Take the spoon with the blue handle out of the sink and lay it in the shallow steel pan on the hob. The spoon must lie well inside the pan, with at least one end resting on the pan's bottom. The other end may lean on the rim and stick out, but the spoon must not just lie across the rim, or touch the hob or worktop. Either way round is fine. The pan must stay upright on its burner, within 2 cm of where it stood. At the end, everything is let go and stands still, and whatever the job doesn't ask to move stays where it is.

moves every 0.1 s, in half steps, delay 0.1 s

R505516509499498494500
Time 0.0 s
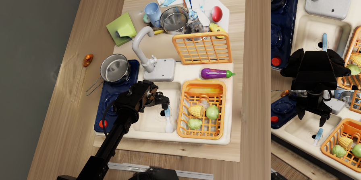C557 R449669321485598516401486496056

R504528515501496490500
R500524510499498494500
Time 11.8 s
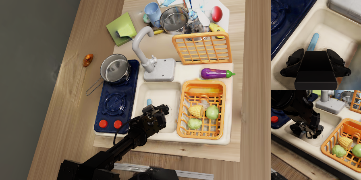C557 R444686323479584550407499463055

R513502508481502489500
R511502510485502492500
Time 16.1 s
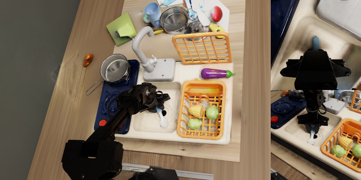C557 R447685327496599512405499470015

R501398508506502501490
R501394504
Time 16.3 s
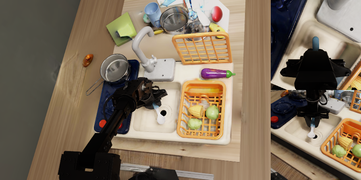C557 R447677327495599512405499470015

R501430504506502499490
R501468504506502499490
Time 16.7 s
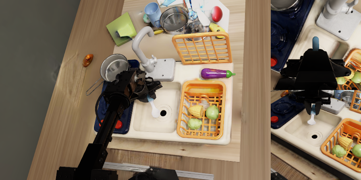C557 R447667328496599514405500470015

R500492498
R500492498
R500492500
R500496500
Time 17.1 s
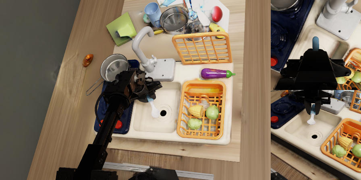C557 R447666328496599514404500470015

hold
hold
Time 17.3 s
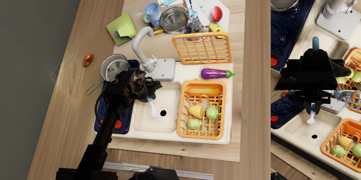C557 R447666328496599514404500471015

hold
R463472517490500497490
R426448533479500493490
R407438555477494492490
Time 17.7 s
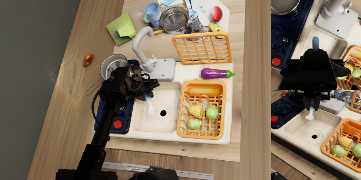C557 R444661330498599510403500475015

R410446561473492494490
R430476562475494494490
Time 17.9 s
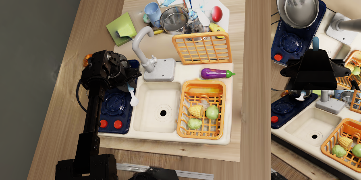C557 R435654335500600502404500473015

R444504562477496492490
R463518545481498493490
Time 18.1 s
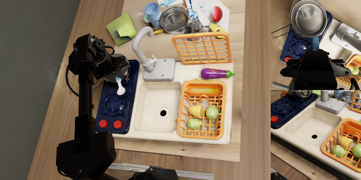C557 R429651341502600494404500472015

R467528548482498495490
R473532546481498495490
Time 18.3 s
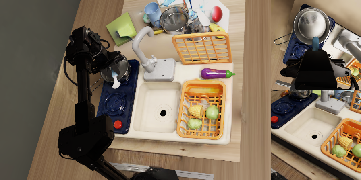C557 R425652345504599488404500472015

R475536545481498495490
R484526526488498496490
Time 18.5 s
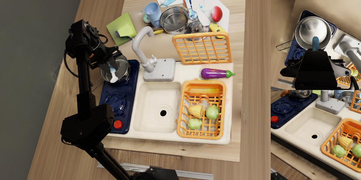C557 R423654350505598482404500472015

R489528517
R490532511
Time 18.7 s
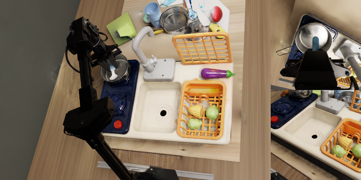C557 R422656353506598480404500472015

R493534509
R493532509
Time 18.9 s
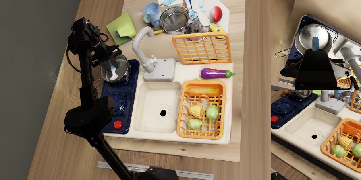C557 R422659353507598479404500472015

R493526507
R493526505
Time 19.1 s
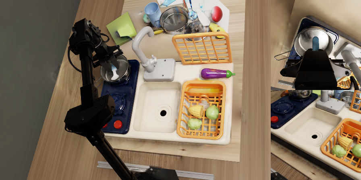C557 R422660354506598479404500472015

R493526505
R493524505
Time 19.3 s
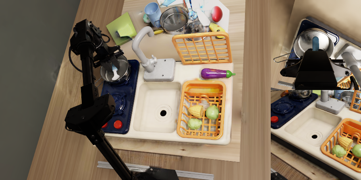C557 R421661355506598479404500472015

R493524505
R493520503
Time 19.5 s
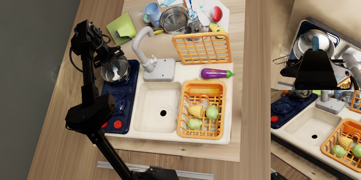C557 R421662355507598479404500472015

R494514501
R496512501
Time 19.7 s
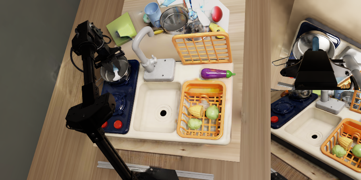C557 R421663355507597479404500472015

R496510499
R496510499
R496510499
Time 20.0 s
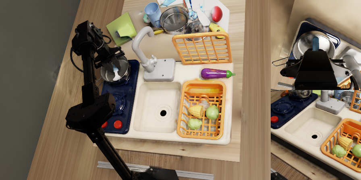C557 R421663355507598479404500472014

R496508499
R498506500
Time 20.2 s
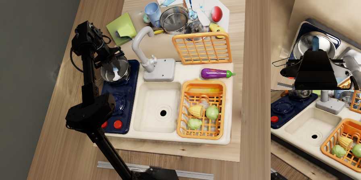C557 R421664355507598479404500471014

hold
hold
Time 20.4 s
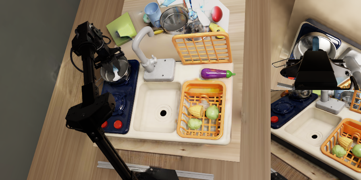C557 R421664355507598479404500471014

R500500500500500500517
R500498500500500500517
R500498500500500500514
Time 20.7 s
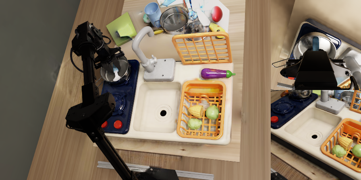C557 R421664355507598479404500471023

R500496500
R500478500
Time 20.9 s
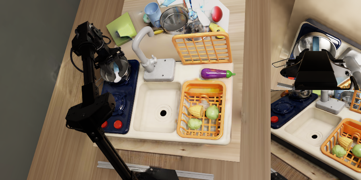C557 R421664355507598479404500471030

R500460500
R506438485504506501525
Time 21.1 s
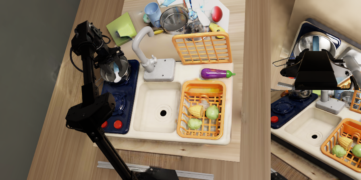C557 R421663355507597478404500471030

R515424468508510501525
R529422444512516502515
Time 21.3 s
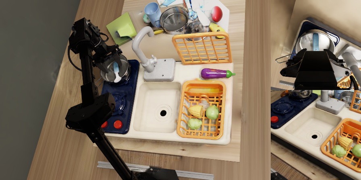C557 R421658354507598479404501473047

R538428425514520502500
R550436423516522504500
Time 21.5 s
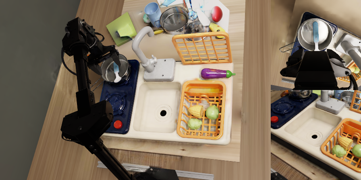C557 R423651348506598482403502478055

R559434428518522505500
R565434433516524502500
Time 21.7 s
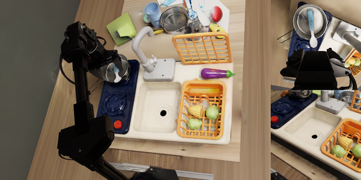C557 R428645341504599487401502485055

R566436437516524502500
R570438440516524502500
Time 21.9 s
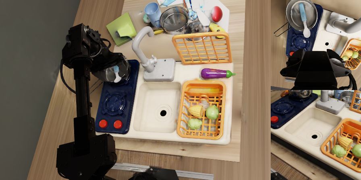C557 R434639335503600492400502492055

R572438440514524502500
R546462460508514501500
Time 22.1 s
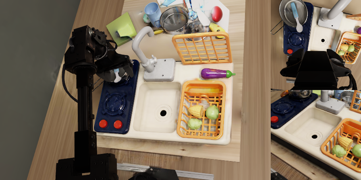C557 R441633330502600498400502502055

R517486482
R503498492
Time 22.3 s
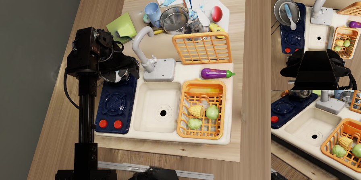C557 R445629327502600501400502508055

R501500494
R501500494
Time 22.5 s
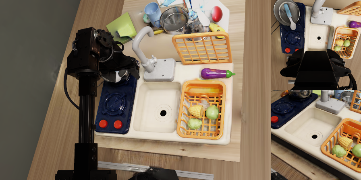C557 R445629327502600501400502508055

R499500494
R499500496
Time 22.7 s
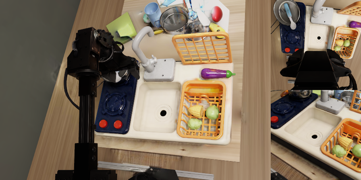C557 R445629327502600501400502507055

hold
hold
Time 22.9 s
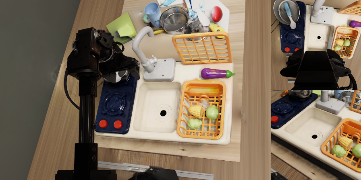C557 R445630327502600500400502507055

hold
hold
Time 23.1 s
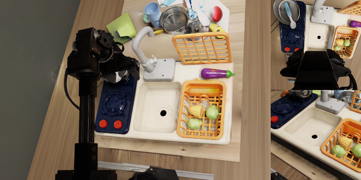C557 R445630327501600500400501507055

hold
hold
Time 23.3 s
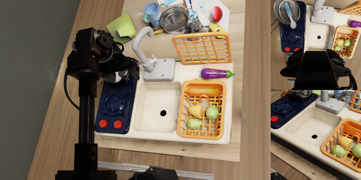C557 R445629326501600500400501507055

hold
hold
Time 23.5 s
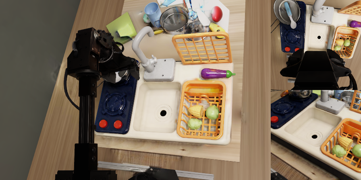C557 R445629326501600500400501507055

hold
hold
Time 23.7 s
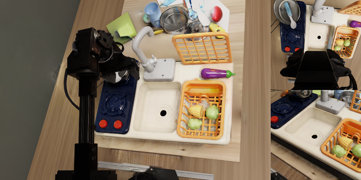C557 R445629326501600500400501507055

hold
hold
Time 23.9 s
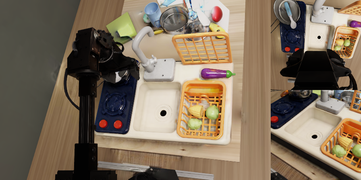C557 R445629326501600500400501507055

done
